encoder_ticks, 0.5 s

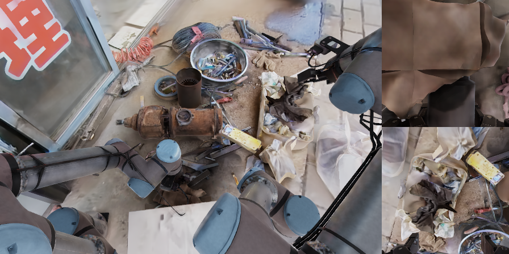R joints 45 -126 110 -94 -71 -41, 375 -450 414, 46 -1 -89, 0 100 -2, 87. L joints -132 -94 -137 -40 90 -24, 192 36 18, 0 1 -100, 30 95 1, 62. Camera -88 -36 924, 52 -1 -85, -4 -100 -2
2558,618,3294,975,1236,1580,87,550,979,491,1598,3075,1777,62

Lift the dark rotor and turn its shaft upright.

2619,640,3279,972,1207,1610,87,572,993,547,1522,3068,1797,22
